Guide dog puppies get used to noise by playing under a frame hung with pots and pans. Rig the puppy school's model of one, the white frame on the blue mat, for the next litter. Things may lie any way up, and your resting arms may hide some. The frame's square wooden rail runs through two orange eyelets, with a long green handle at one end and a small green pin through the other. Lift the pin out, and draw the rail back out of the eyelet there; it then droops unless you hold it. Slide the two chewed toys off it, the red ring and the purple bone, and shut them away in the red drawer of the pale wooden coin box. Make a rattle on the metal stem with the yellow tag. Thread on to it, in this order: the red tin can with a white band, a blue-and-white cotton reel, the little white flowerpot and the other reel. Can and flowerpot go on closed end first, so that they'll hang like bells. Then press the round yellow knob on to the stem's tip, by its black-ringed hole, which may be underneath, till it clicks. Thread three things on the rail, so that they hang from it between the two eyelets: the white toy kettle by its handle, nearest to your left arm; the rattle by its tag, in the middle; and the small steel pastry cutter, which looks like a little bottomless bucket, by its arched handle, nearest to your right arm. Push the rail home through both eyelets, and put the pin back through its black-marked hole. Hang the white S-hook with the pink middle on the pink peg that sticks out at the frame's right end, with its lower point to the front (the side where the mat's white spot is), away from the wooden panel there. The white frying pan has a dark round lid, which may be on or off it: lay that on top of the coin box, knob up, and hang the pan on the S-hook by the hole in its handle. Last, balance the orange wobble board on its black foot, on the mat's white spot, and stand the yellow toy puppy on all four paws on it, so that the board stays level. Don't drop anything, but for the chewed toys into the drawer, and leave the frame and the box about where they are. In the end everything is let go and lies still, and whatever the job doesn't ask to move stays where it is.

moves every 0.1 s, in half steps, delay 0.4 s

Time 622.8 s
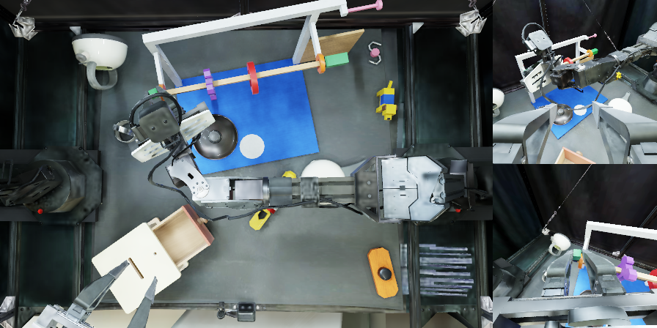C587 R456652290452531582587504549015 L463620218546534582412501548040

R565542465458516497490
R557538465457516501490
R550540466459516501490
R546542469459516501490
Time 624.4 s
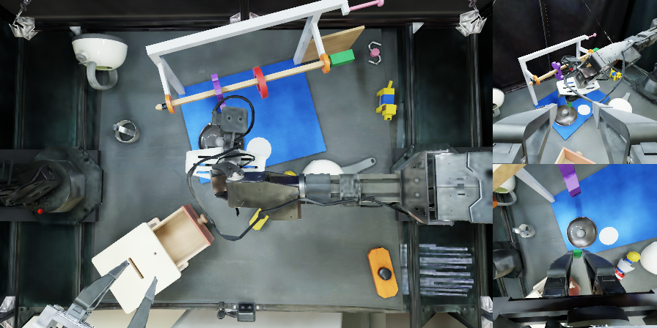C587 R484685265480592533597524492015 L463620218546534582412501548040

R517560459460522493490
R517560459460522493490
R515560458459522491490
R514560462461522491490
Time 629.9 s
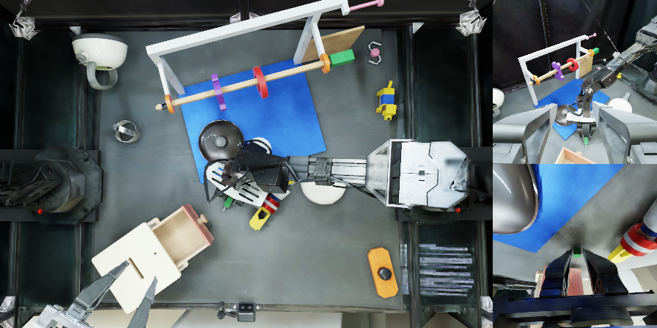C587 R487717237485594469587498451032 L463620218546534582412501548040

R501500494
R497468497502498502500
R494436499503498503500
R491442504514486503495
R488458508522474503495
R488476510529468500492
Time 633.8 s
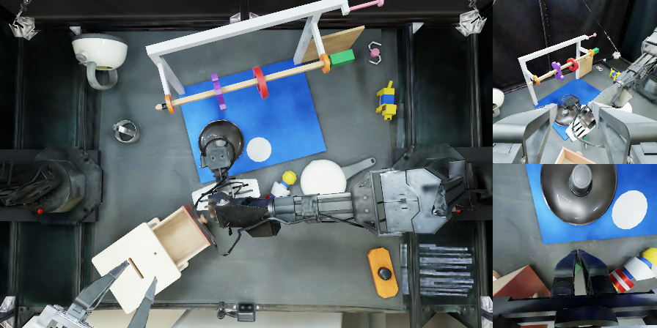C587 R486717248494596526598500521000 L463620218546534582412501548040

R500512500
R500512502
R500500500
R500500500
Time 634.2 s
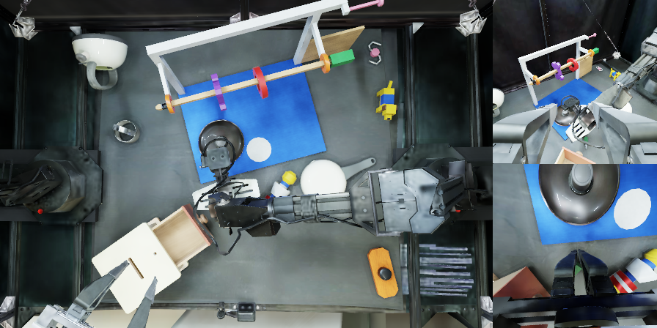C587 R486718248494596526598500521000 L463620218546534582412501548040

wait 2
R497500505
R496498509
R494496517
R492496519
R489494522500502502500
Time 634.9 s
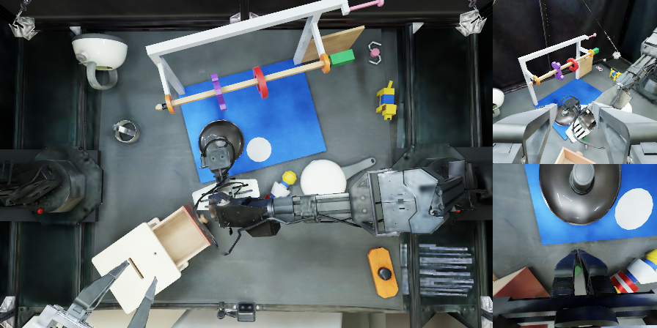C587 R486718248494596527598501521000 L463620218546534582412501548040

R486492526
R486492526
R485494523
R483494521
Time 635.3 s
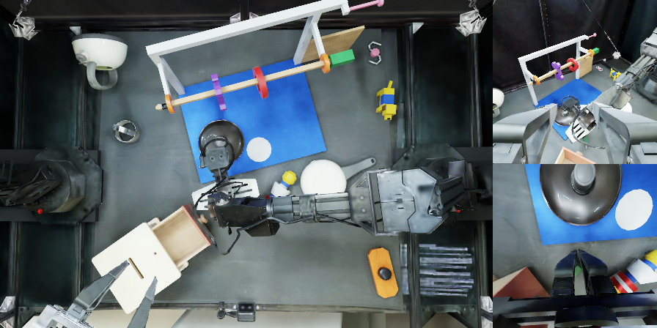C587 R485718248494596526598500522000 L463620218546534582412501548040

R486494519
R483492521
R481492520
R483492523
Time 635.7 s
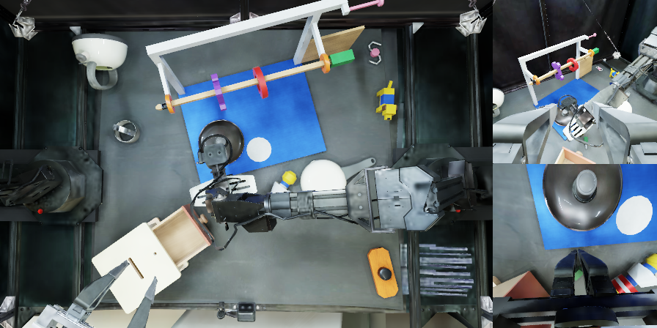C587 R484718251494596527598500521000 L463620218546534582412501548040

R484492527
R483494533
R482492535
R483492539
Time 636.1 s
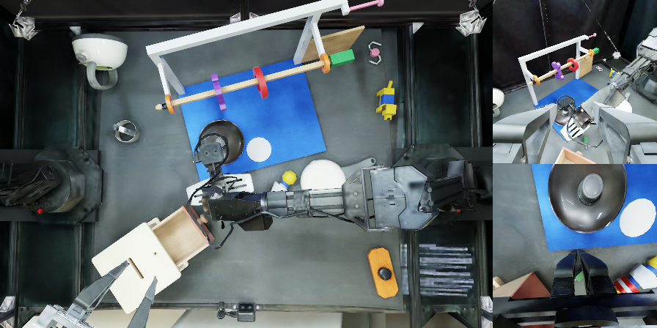C587 R482718251494596526598500522000 L463620218546534582412501548040

R482494543
R482492545501504504500
R481492549503506505500
R480494553503506503500
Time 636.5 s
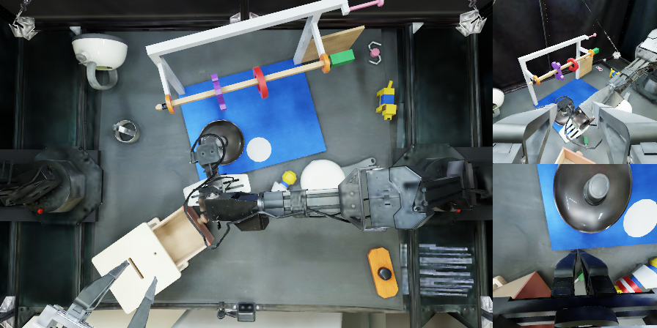C587 R480718250494597525597500523000 L463620218546534582412501548040

R481492557503506503500
R483494560503506503500
R480494563503506503500
R481494568503508503500
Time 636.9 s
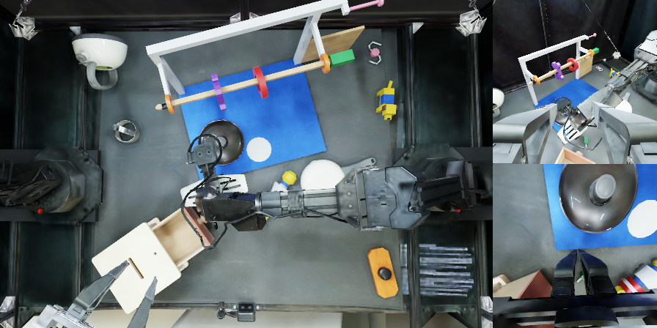C587 R478718250493597525597501523000 L463620218546534582412501548040

R482496572503508503500
R481494576503508503500
R483494578503510503500
R487494579505510503500
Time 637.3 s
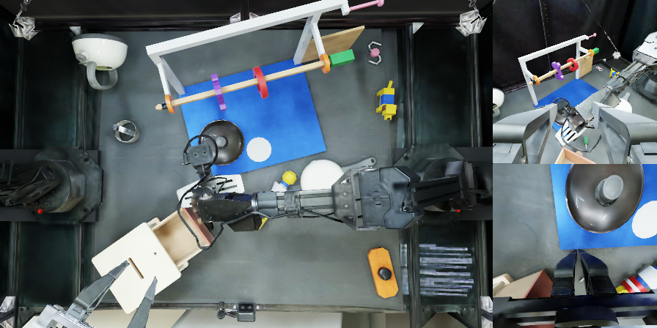C587 R476718249493597524597501525000 L463620218546534582412501548040

R493496580505510503500
R493496580505510503500
R493496580505510503500
R493494580505510503500
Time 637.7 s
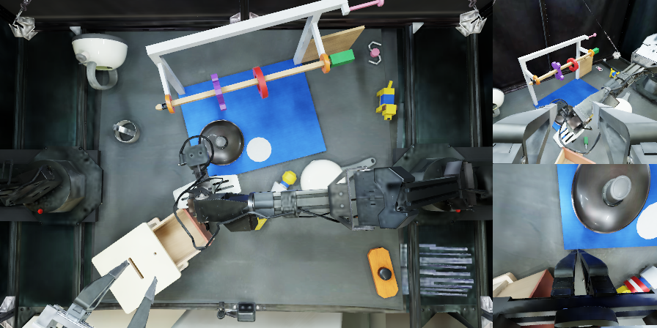C587 R475718249493597524597501525000 L463620218546534582412501548040

R493494580505510503500
R493494580505510503500
R495494581505510503500
R493494580505510503500
R493494580505510503500
R495496581505510503500
R493496578505510503500
R493496580505510503500
R493494580505510503500
R492494584505510503500
R491496590505510503500
R487494595505512503500
R488496600505512503500
R490494604505512503500
R488496610505514503500
R487496614505514503500
